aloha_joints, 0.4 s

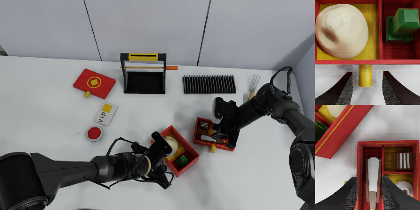R joints -1 113 -72 31 60 -98, 353 -208 70, -6 47 -88, 98 -15 -14, 28. L joints -55 113 -56 26 10 -29, 254 -32 30, 32 -36 -88, -75 -66 0, 33. Camera 11 -37 827, 50 2 -87, 5 -100 0
[-0.967, 1.970, -0.982, 0.460, 0.180, -0.503, 0.33, -0.013, 1.980, -1.263, 0.547, 1.053, -1.717, 0.28]

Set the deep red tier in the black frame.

[-0.958, 1.972, -0.981, 0.486, 0.158, -0.526, 0.00, -0.013, 1.980, -1.263, 0.547, 1.053, -1.717, 0.27]
